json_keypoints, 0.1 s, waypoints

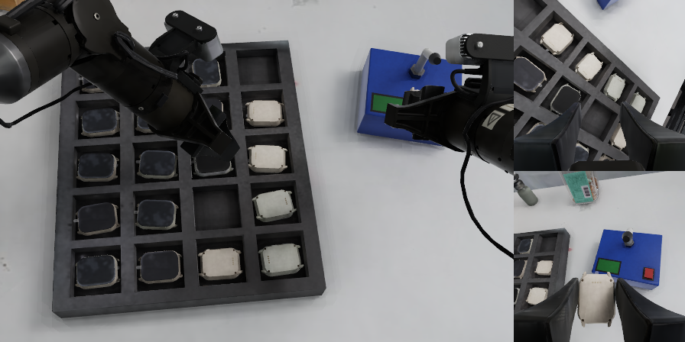R 329 -220 172, 68 21 -70, 9 -97 -21, 37. L 303 17 127, -5 -55 -84, -69 -58 43, 42. Camera -10 0 724, 41 -5 -91, -1 -100 5
{"right": {"points": [247.0, -245.2, 256.0, 326.2, -192.3, 177.6, 331.1, -247.9, 165.8]}, "left": {"points": [308.7, 82.9, 227.5, 281.2, -0.8, 140.4, 323.8, 35.2, 114.1]}}

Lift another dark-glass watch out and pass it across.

{"right": {"points": [248.2, -245.8, 260.3, 330.4, -200.4, 182.1, 336.6, -245.9, 175.9]}, "left": {"points": [316.7, 68.9, 189.6, 290.3, 26.5, 76.3, 350.8, 34.0, 75.8]}}
